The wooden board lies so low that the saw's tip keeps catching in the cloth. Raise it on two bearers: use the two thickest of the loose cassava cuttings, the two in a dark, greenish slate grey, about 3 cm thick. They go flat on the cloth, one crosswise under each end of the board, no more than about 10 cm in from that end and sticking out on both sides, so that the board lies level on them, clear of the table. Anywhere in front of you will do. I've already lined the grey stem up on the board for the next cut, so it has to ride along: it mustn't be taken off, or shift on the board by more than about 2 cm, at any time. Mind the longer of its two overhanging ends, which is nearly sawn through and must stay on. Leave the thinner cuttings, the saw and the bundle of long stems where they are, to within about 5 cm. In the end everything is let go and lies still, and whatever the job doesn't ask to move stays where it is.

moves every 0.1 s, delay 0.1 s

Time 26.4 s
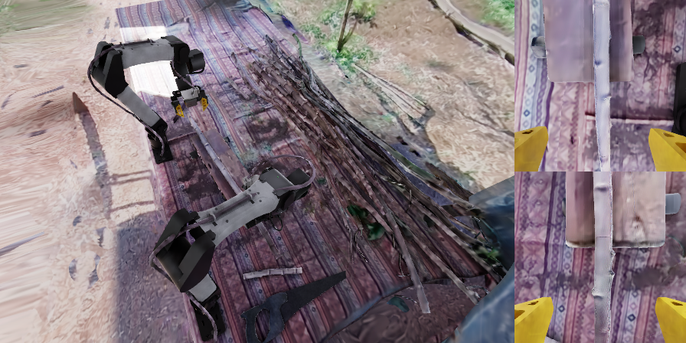C557 R502695337475592531586506551077 L439695445517590460411496455077

R508486506506500497500 L501493504502498498500
R503491504504500499500 L501495503
R501495502 L500497501
R500498501
hold
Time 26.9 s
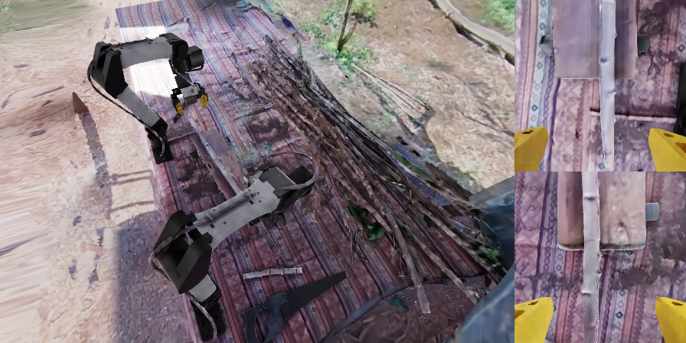C557 R504691339478591536586501552077 L440693446519590461412499453077

hold
hold
hold
hold
hold
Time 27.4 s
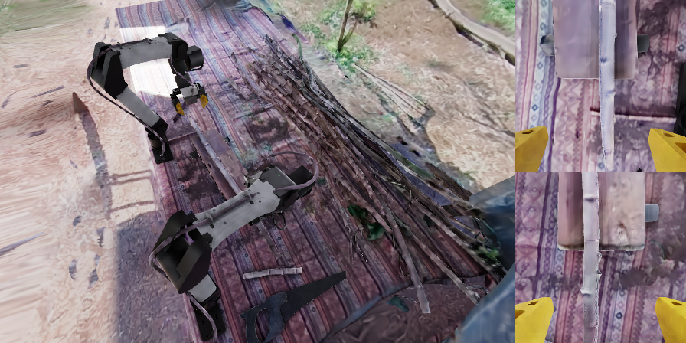C557 R504691339477591536586501552077 L440693446519590462412499453077

hold
hold
hold
hold
hold
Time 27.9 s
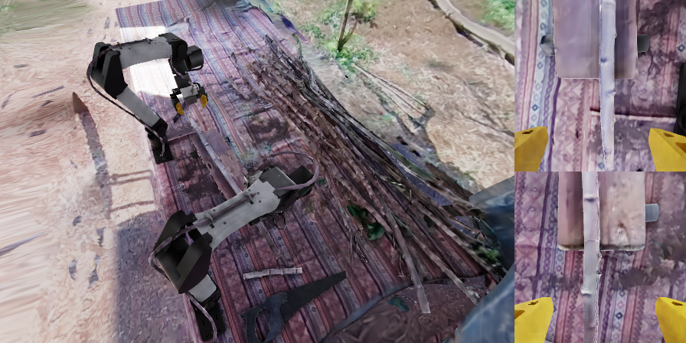C557 R504691339477591536586501552077 L440693446519590462412499453077

hold
hold
hold
